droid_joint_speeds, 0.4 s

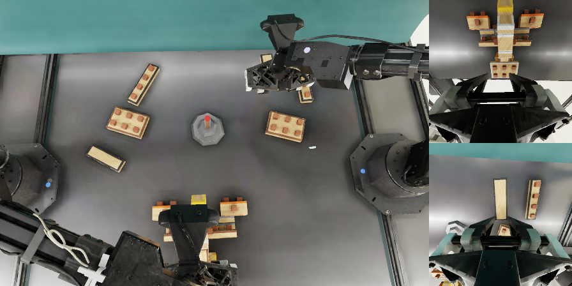R joints -30 5 28 -17 51 68, 223 -174 72, 27 0 -96, 5 -100 2, 31. L joints -25 27 -20 -1 85 -115, -201 31 142, 1 4 -100, 1 -100 -4, 55. Camera -120 -7 704, 29 -2 -96, -3 -100 1

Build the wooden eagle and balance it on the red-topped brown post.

[0.29, -0.46, 0.40, 0.01, -0.22, -0.97, 1.00, 0.01, 0.00, 0.01, 0.00, 0.00, 0.00, 0.09]
